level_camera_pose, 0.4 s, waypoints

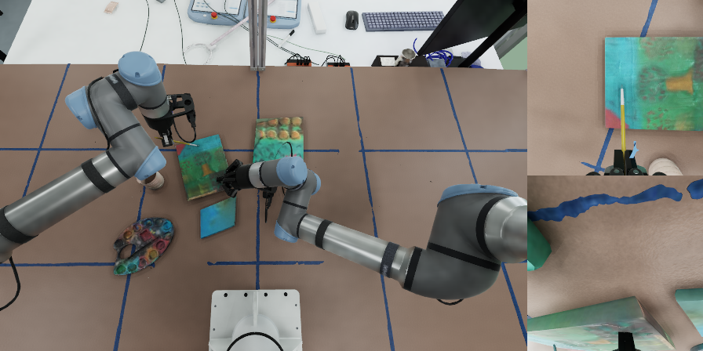R -129 795 269, -74 66 13, -17 0 -99, 0. L -294 721 382, -13 99 -3, 31 1 -95, 5. Camera 829, 2 94 34, 100 -2 0
R468699317426566513483500401000 L426680345487599497531501405005

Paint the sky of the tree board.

R468700317427567513483500402000 L419680343487599496530500405000
